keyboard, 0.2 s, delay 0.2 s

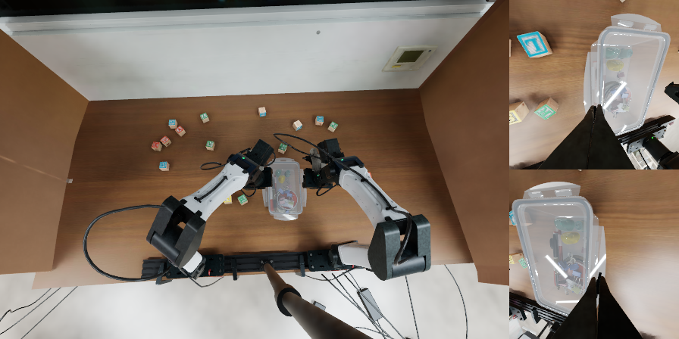R 196 818 264, -30 95 11, 96 29 4, 0. L 38 807 259, 31 95 8, 95 -31 1, 0. Camera 918, 0 93 36, 100 0 0

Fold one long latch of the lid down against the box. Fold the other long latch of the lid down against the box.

L> f3
